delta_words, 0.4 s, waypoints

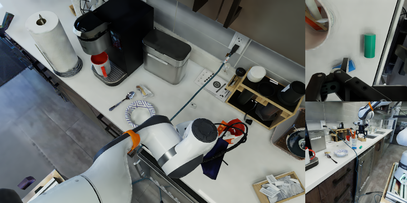R 136 814 151, 1 100 -2, -48 -2 -87, 88. Camera 944, 0 89 45, 100 0 0

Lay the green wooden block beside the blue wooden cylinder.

R left 3 down 1 near 2 tipaway 1 open 1
